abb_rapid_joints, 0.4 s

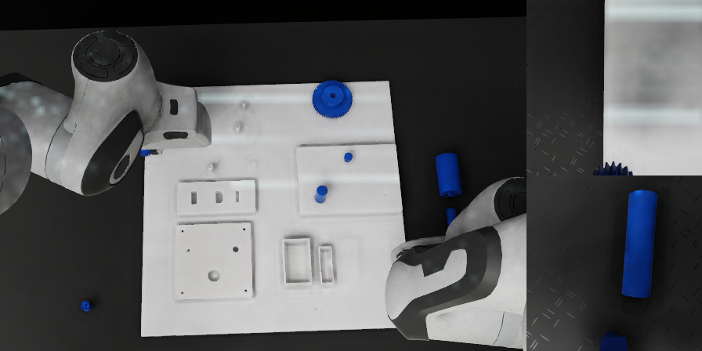R joints -10 16 0 -163 -1 180 32, 337 -308 28, 0 0 -100, 6 -100 0, 30. L joints 6 30 -16 -128 21 155 18, 526 130 52, 1 1 -100, -1 -100 -1, 21. Camera 147 -23 1006, 32 -2 -95, -6 -100 0
T_ROB_R: MoveAbsJ [-10.3,16.3,0.0,-163.2,-1.1,179.6,32.4], vmax, fine, tool0;
T_ROB_R: g_MoveTo 30.2;
T_ROB_L: MoveAbsJ [5.6,29.5,-16.3,-127.7,21.0,155.0,17.7], vmax, fine, tool0;
T_ROB_L: g_MoveTo 20.7;

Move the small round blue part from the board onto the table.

T_ROB_R: g_MoveTo 29.6;
T_ROB_L: MoveAbsJ [13.7,25.9,-16.5,-133.2,18.7,157.1,26.2], vmax, fine, tool0;
T_ROB_L: g_MoveTo 13.9;
